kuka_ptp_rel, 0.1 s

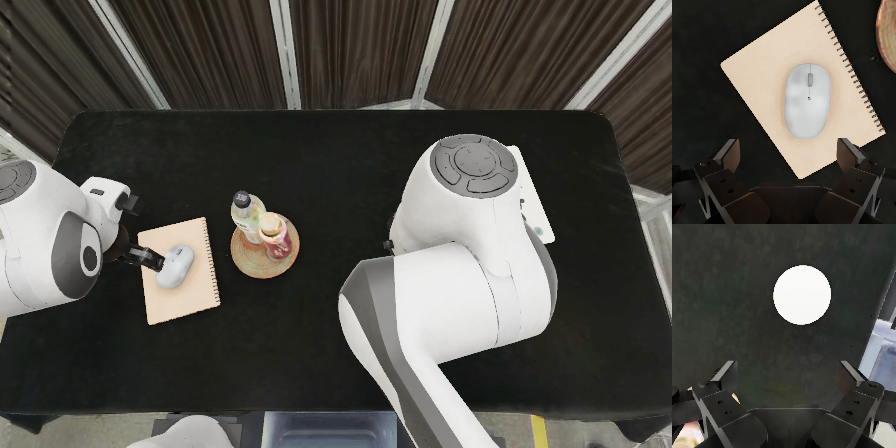R joints 13 -36 11 -158 8 121 46, 305 -110 253, -2 1 -100, -96 -28 2, 85. L joints 7 -11 16 -161 6 150 -15, 344 386 119, 0 0 -100, -22 -98 0, 84. Camera 147 -12 854, 37 2 -93, 5 -100 0

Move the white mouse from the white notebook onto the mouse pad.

R: PTP_REL {A1 1.16, A2 1.26, A3 0.93, A4 0.28, A5 0.68, A6 1.09, A7 -0.01}
L: PTP_REL {A1 1.40, A2 -0.73, A3 1.01, A4 -0.43, A5 0.72, A6 -0.16, A7 0.66}
L: GRIP(84.8)
